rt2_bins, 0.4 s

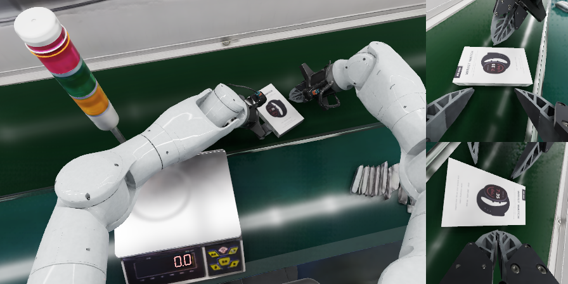R 548 -342 31, 29 43 -85, 82 35 46, 0. L 495 -213 26, 24 -57 -78, -92 -39 0, 79. Camera 106 11 782, 41 -8 -91, -20 -98 0

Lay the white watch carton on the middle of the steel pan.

0 124 138 123 128 128 128 255 132 119 123 128 128 128 0
